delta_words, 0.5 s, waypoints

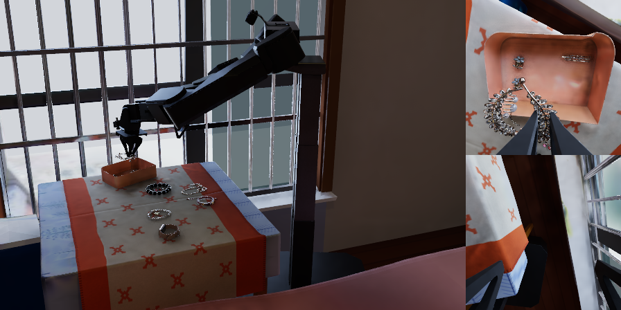R -230 685 2162, -20 98 -1, -12 -1 99, 98. L -389 690 1903, -14 99 4, 69 7 72, 11. Base. Camera 795, 0 34 94, 100 0 0

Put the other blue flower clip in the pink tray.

R open 2 L tipaway 0 close 7 B500500479
